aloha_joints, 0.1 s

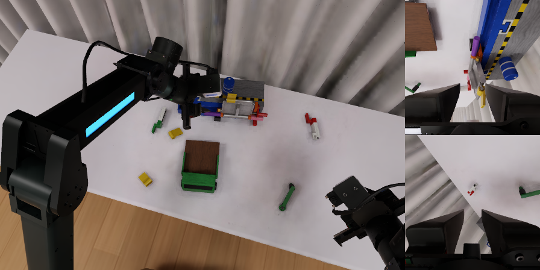R joints -13 63 35 -16 -6 -63, 315 -301 201, 71 -3 -70, -55 60 -58, 24. L joints -12 128 99 -34 32 62, 495 64 146, 25 -60 -76, 96 22 15, 36. Camera 149 6 763, 38 7 -92, 20 -98 0
[-0.204, 2.241, 1.723, -0.600, 0.563, 1.086, 0.42, -0.235, 1.106, 0.606, -0.288, -0.109, -1.098, 0.29]

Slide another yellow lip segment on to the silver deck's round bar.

[-0.181, 2.186, 1.575, -0.568, 0.414, 0.917, 0.43, -0.235, 1.106, 0.606, -0.288, -0.109, -1.098, 0.30]
